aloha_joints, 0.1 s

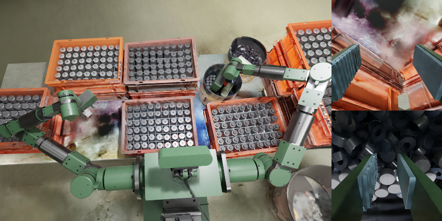R joints 30 70 -41 -94 -61 -51 3, 516 -268 86, 11 14 -98, -81 59 0, 22. L joints -22 36 -21 -125 -114 118 61, 334 441 240, 16 14 -98, -68 74 0, 59. Camera -24 52 1128, 35 -1 -94, -6 -100 -1
[-0.392, 0.635, -0.365, -2.177, -1.987, 2.065, 1.072, 0.69, 0.532, 1.225, -0.717, -1.649, -1.056, -0.898, 0.046, 0.26]

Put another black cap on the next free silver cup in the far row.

[-0.389, 0.639, -0.364, -2.173, -1.987, 2.062, 1.075, 0.70, 0.532, 1.240, -0.722, -1.640, -1.050, -0.887, 0.051, 0.26]
